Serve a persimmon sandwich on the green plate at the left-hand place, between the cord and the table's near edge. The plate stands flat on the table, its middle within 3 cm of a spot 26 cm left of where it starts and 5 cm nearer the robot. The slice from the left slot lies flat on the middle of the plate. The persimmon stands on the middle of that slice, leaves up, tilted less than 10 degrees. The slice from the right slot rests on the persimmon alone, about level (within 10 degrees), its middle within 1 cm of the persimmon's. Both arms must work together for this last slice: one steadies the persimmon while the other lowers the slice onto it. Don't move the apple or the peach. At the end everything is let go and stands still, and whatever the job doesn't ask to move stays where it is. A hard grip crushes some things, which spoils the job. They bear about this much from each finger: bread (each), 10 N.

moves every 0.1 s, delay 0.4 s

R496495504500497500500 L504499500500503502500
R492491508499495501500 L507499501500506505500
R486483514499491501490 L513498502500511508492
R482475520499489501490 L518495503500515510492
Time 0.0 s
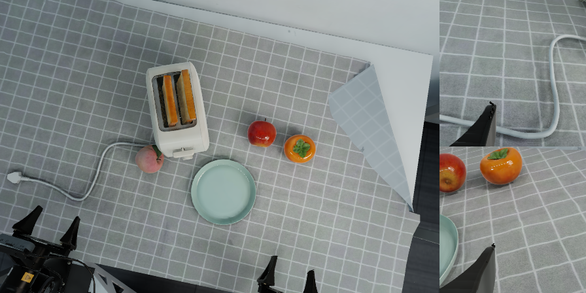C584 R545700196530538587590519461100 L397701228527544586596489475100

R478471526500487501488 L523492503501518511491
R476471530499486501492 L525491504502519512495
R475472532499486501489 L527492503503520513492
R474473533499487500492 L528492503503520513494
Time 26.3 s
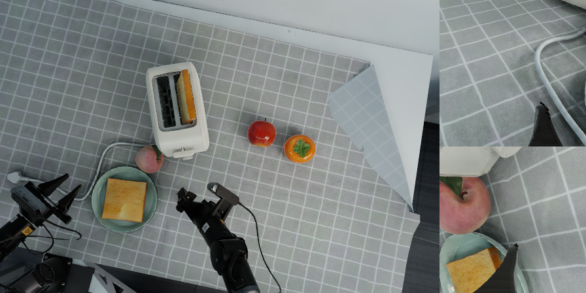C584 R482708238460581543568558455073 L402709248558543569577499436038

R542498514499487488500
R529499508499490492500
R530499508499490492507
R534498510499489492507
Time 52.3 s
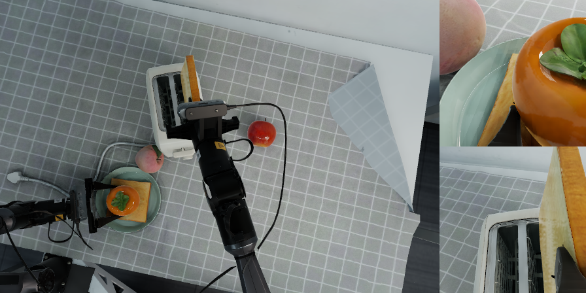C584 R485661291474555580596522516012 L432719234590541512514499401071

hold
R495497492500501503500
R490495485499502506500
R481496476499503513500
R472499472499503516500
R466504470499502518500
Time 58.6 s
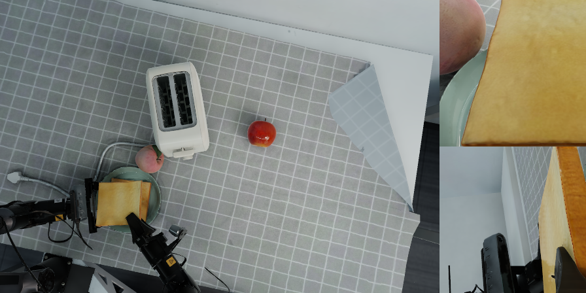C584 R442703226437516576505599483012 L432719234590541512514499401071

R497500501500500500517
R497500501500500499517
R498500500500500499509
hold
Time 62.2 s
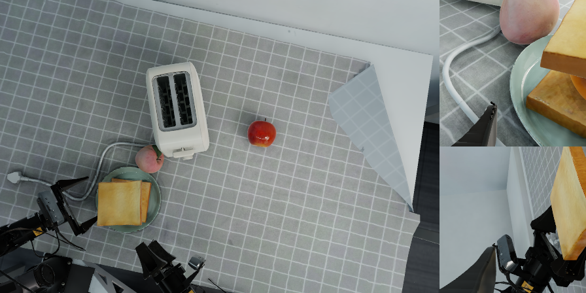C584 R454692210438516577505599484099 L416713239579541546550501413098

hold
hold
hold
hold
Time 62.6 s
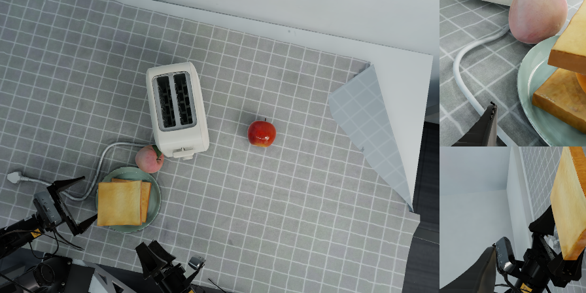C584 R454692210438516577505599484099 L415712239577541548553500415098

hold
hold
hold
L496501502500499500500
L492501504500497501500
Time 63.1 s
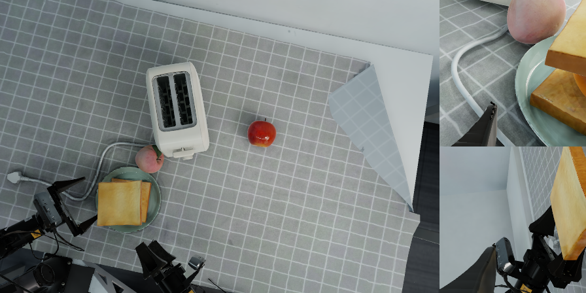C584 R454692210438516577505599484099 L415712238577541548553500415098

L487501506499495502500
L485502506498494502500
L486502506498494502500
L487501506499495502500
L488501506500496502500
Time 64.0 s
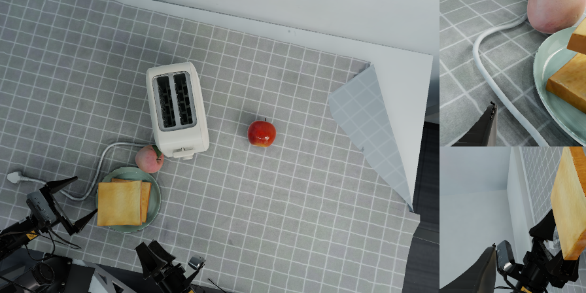C584 R454692210438515577505599484099 L410713240572544553560498420098

L491500506501498502500
L494500505
L496500504
L497500504
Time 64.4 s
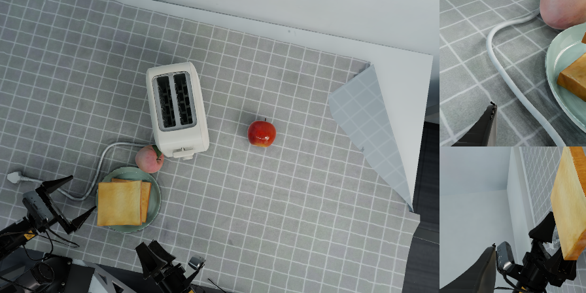C584 R454692210438515577505599484099 L407713240569545556564498423098

L497500504
L497499504
L498499503
L499500502
hold
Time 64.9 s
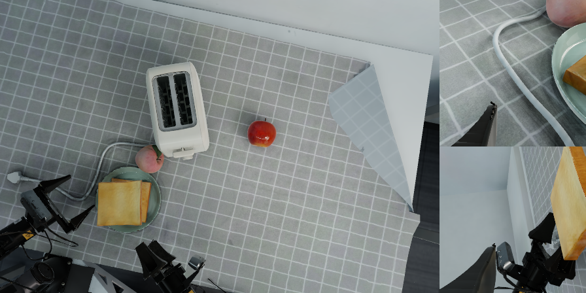C584 R454692210438515577505599484099 L406713241568546557565498424098

hold
hold
hold
hold
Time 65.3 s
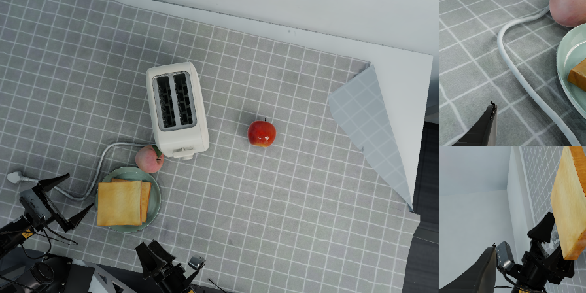C584 R454692210438515577505599484099 L405713242568546557565500424098

hold
hold
hold
hold
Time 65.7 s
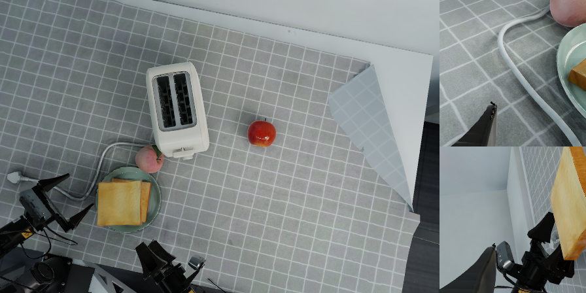C584 R454692210438515577505599484099 L405713242568546557565500424098

hold
hold
hold
hold
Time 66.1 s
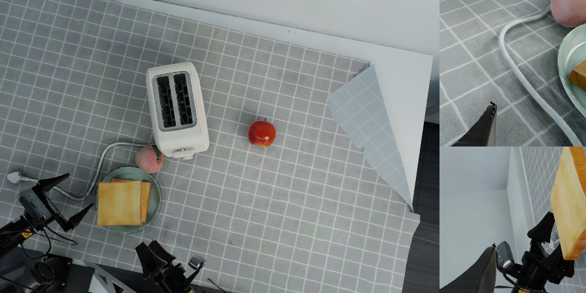C584 R454692210438515577505599484099 L405713242568546558565500424098

done
